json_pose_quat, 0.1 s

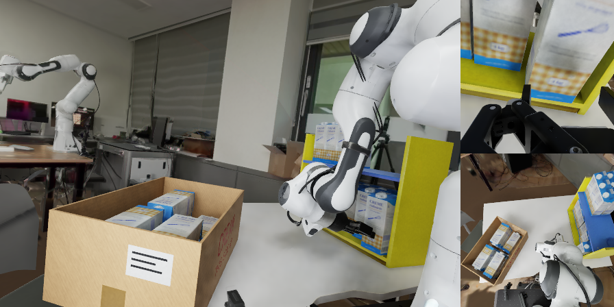R 464 -315 88, 0 -94 -35, -97 -9 24, 75. Camera -176 382 359, 96 -29 -7, -28 -95 12
{"arm": {"position": [0.464, -0.315, 0.088], "rotation": [0.451, 0.650, -0.503, 0.348], "gripper": 0.075}}

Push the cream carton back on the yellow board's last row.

{"arm": {"position": [0.470, -0.335, 0.067], "rotation": [0.463, 0.645, -0.499, 0.347], "gripper": 0.035}}
